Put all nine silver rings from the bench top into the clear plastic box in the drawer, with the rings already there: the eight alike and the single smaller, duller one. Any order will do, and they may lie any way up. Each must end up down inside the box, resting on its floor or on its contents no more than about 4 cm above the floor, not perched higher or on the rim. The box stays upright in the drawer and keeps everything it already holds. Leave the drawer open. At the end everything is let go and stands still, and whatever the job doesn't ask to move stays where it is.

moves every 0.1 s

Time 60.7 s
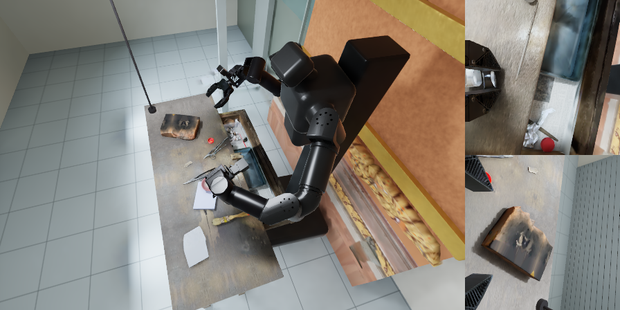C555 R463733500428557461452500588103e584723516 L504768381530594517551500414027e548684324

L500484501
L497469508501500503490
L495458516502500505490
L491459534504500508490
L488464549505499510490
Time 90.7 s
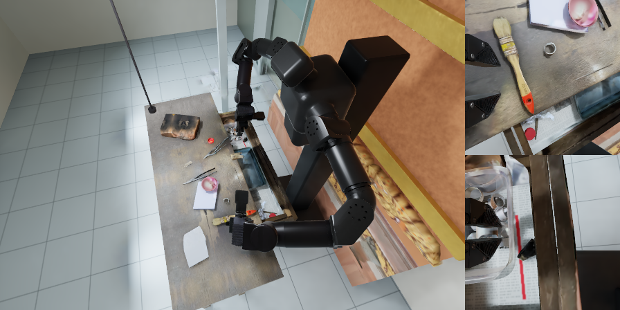C555 R508791494486598516517518403016e526682554 L507749336503591542600500492038e586665308

R500500499499500500524
R499500500500500500519
R500500500500500500508
hold
hold
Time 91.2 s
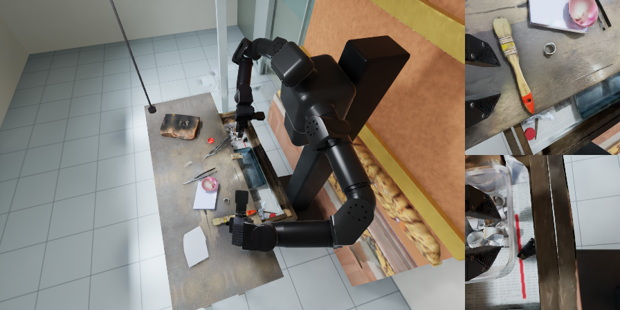C555 R508791494487598516517518403038e526682554 L507749336503591542600500492038e586665308

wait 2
R501492499
R501484498
R501468494
R501455491
R498446478497506498500
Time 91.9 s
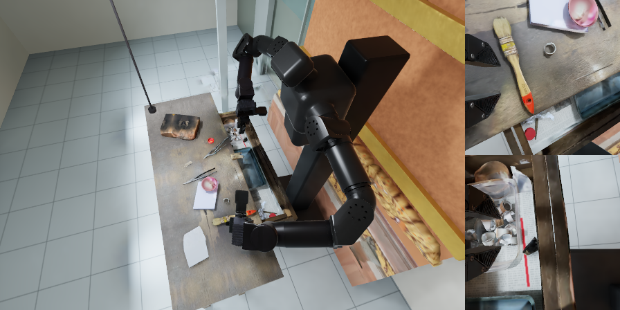C555 R511777491489598516515518403038e526678556 L507749336503591542600500492038e586665308

R494443468494512496500
R484453453492516495500
R479466444491518494500
R476477436490521493500
R476484435489523492500
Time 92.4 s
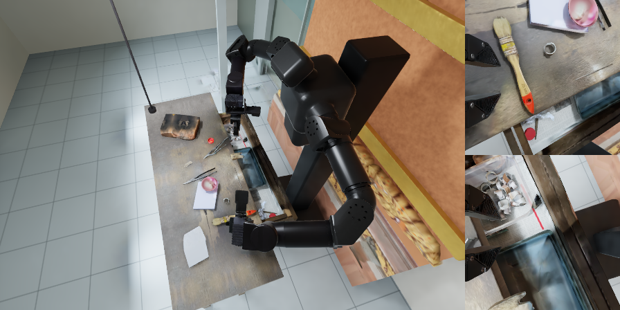C555 R505759466507600503484504401038e517681547 L507749336503591542600500492038e586665308

R479490433489525490500e479526465
R480493432488526490500e483528464
R485496431488526488500
R486497432488527488500
R488497432488527489500
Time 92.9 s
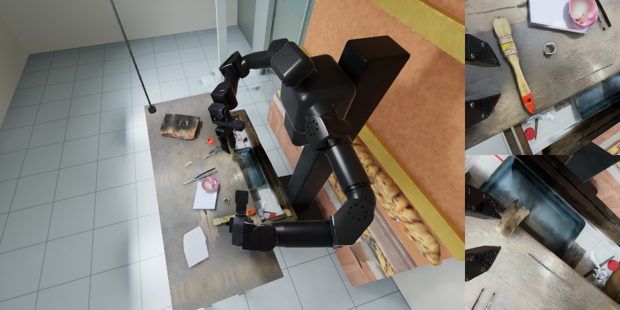C555 R496756432521595475439493421038e509694529 L507749336503591542600500492038e586665308

R490498432488526488500
R492498431488525488500
R492498432489525489500
R494498431490522490500e512531449
R495499431490520490500e515528445
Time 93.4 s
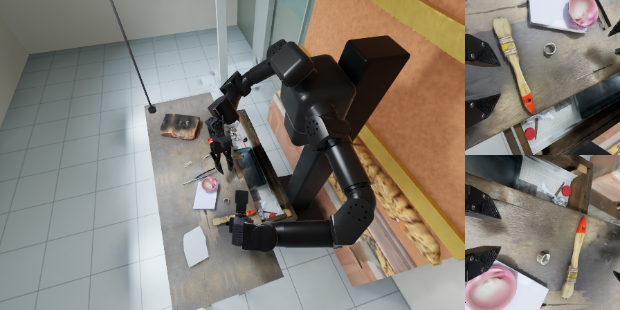C555 R491755397520583448410495456038e511707507 L507749336503591542600500492038e586665308

R496500437491517491500
R495500445494514493500
R496499461496508495500
R498499473497504497500
R496500488499503499500
